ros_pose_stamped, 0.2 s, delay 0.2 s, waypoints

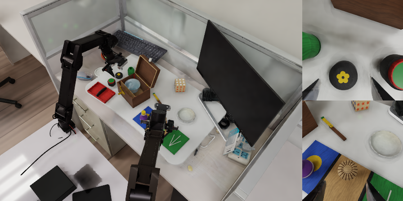R 321 -93 96, 66 39 -64, 51 -86 -1, 55. L 411 360 38, 7 -36 -93, -98 -21 1, 71. Camera -150 -491 1063, 43 43 -79, 71 -70 0
right_pose: {position: {x: 0.3211, y: -0.0928, z: 0.0965}, orientation: {x: -0.874, y: -0.238, z: -0.408, w: 0.114}}
right_gripper: {position: 0.0555}
left_pose: {position: {x: 0.4110, y: 0.3604, z: 0.0377}, orientation: {x: 0.766, y: -0.615, z: 0.141, w: 0.121}}
left_gripper: {position: 0.0706}

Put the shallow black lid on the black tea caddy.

right_pose: {position: {x: 0.3209, y: -0.0931, z: 0.0962}, orientation: {x: -0.874, y: -0.238, z: -0.408, w: 0.114}}
right_gripper: {position: 0.0548}
left_pose: {position: {x: 0.4136, y: 0.3561, z: 0.0197}, orientation: {x: 0.766, y: -0.615, z: 0.144, w: 0.118}}
left_gripper: {position: 0.0719}
